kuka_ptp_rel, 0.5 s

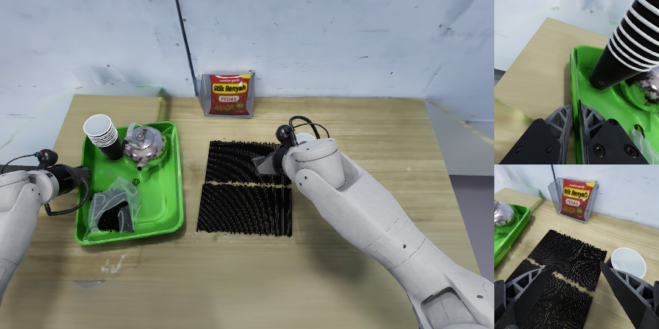R joints -54 -49 41 -100 75 52 -30, 533 -101 130, 58 27 -77, 41 -91 -1, 80. L joints 81 -48 -85 -73 -54 43 -3, 526 422 36, 66 -9 -74, 12 -97 23, 10. Camera 98 -47 832, 50 1 -87, 3 -100 0

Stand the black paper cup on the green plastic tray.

R: PTP_REL {A1 3.52, A2 12.37, A3 -5.17, A4 0.54, A5 0.32, A6 -6.58, A7 11.35}
R: GRIP(82.2)
L: GRIP(0.0)
